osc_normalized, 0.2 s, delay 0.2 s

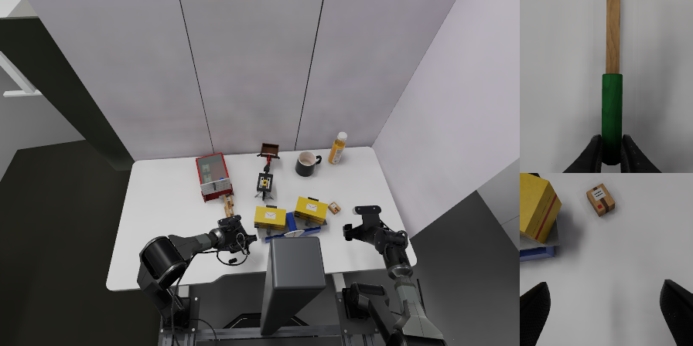R 212 -324 177, 52 2 -86, 3 -100 -1, 82. L 205 105 64, 14 5 -99, 24 -97 -1, 13. Camera -127 34 1072, 55 -3 -84, -5 -100 0

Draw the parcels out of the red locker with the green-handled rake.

[0.000, 0.000, 0.000, 0.000, 0.000, 0.000, -0.65, -0.050, -0.025, 0.006, 0.000, 0.003, -0.003, 1.00]
